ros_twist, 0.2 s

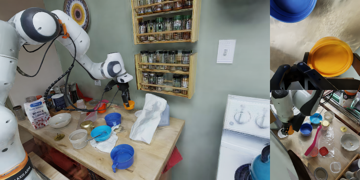R 638 -61 99, 9 -15 -98, 87 49 1, 77. Camera -69 -608 546, 77 53 -37, 54 -84 -8

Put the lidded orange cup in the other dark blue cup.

twist: {linear: {x: 0.003, y: 0.002, z: 0.025}, angular: {x: -0.01, y: -0.01, z: 0.00}}
gripper: {position: 0.037}
